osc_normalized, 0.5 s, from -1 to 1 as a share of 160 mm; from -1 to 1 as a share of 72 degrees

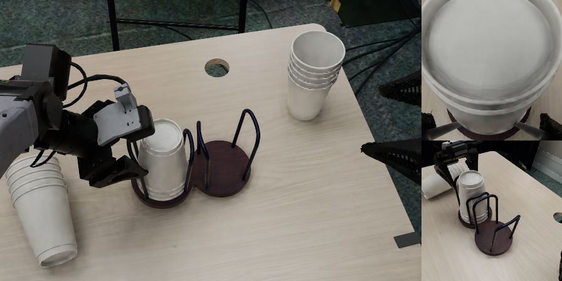R 250 -201 282, 51 79 -34, 85 -53 1, 94. L 365 110 120, 7 -67 -74, -100 -4 -6, 69. Camera -94 82 819, 55 -11 -83, -19 -98 0

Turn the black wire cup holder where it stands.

[0.000, 0.000, 0.000, 0.000, 0.000, 0.000, -1.00, -0.001, 0.000, -0.002, 0.001, -0.001, -0.003, -0.38]
